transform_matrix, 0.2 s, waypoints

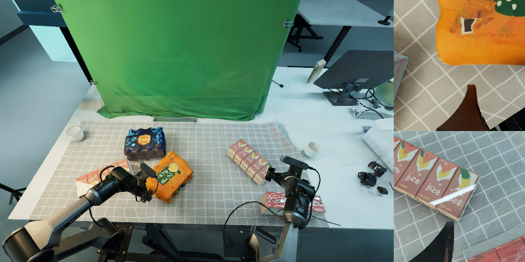R 215 -398 205, 54 -25 -80, -39 -92 2, 97. L 160 187 117, 15 -11 -98, -60 -80 -1, 61. Camera -103 -32 890, 62 0 -78, 4 -100 3
right matrix: 0.747 -0.388 0.539 0.215 -0.299 -0.921 -0.248 -0.398 0.593 0.024 -0.805 0.205; gripper: 0.097
left matrix: 0.787 -0.598 0.154 0.160 -0.588 -0.801 -0.108 0.187 0.188 -0.005 -0.982 0.117; gripper: 0.061

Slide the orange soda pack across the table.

right matrix: 0.743 -0.396 0.539 0.214 -0.303 -0.918 -0.256 -0.399 0.597 0.027 -0.802 0.205
left matrix: 0.791 -0.611 0.034 0.170 -0.610 -0.792 -0.024 0.182 0.042 -0.001 -0.999 0.072; gripper: 0.060
